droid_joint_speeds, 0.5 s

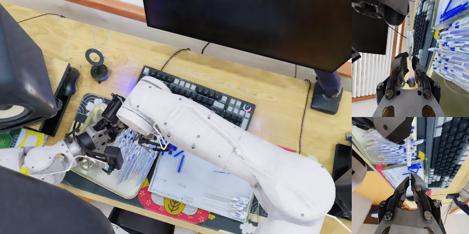R joints 6 -75 -9 -92 -4 2 83, 361 0 140, 0 1 -100, 98 -21 0, 4. L joints 72 -34 -25 -114 122 19 -17, 373 97 108, 78 -59 -23, -39 -17 -91, 8. Camera 205 -112 958, 25 8 -96, 31 -95 0

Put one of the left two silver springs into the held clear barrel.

[0.15, -0.12, -0.17, 0.08, 0.16, 0.00, -0.10, 1.00, 0.00, 0.00, 0.00, 0.00, 0.00, 0.00, 0.00, 1.00]
